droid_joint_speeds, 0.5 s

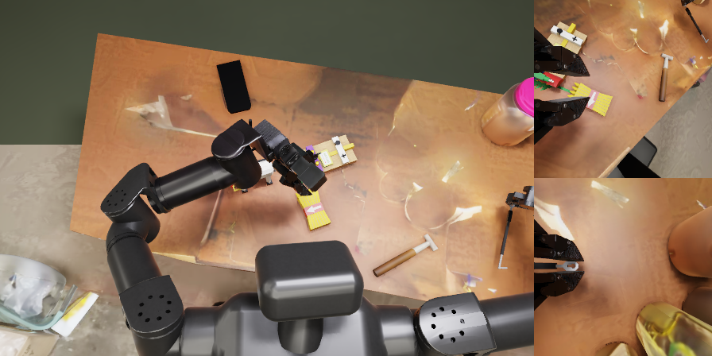R joints -83 -82 108 -61 -100 47 5, 360 -686 78, 24 -9 -97, -36 -93 0, 15. L joints -61 28 -69 -108 -7 23 -78, 372 -76 205, -14 -44 -89, -68 70 -24, 32. Camera 13 58 1315, 32 -1 -95, -1 -100 1

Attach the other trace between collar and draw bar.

[0.00, 0.00, 0.00, 0.00, 0.00, 0.00, 0.00, 1.00, 0.12, 0.07, 0.11, -0.02, 0.20, -0.04, 0.09, 0.68]
